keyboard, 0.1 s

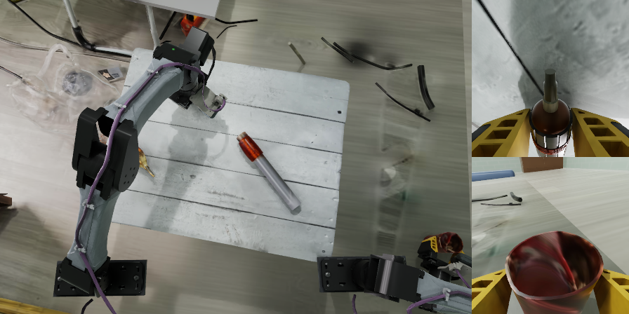R 644 1091 26, 42 17 89, 90 5 -43, 69. L -119 866 416, -6 98 19, -56 13 -82, 33. Camera 883, 1 96 27, 100 -1 0

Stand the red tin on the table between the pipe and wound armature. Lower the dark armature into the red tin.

R> a3 r16 w9 q2 x17 L> a1 r5 s5 k1 q1 l1 x16
